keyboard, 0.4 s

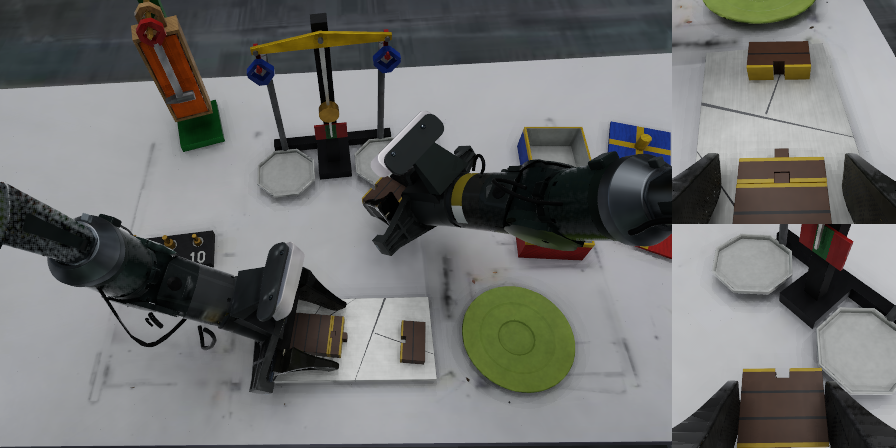R 34 493 342, -54 65 53, 67 -5 74, 46. L -44 540 182, 80 59 -10, -13 0 -99, 67. Camera 569, -6 85 52, 100 7 0

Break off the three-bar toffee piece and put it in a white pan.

R> f8 w51 e8 j2 x10 L> a8 r2 w1
